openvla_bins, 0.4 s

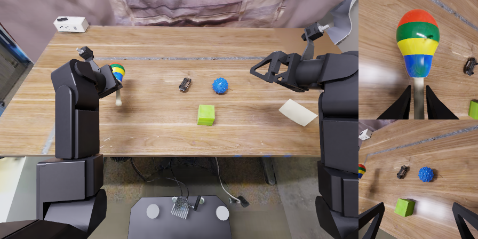R 241 -125 443, -46 -21 86, 87 9 49, 99. L -210 -110 537, 23 -6 97, 89 -38 -23, 22. Base. Camera 513, 2 -50 -87

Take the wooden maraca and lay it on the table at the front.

102 124 126 115 102 144 253 155 124 108 128 153 118 0 128 128 128
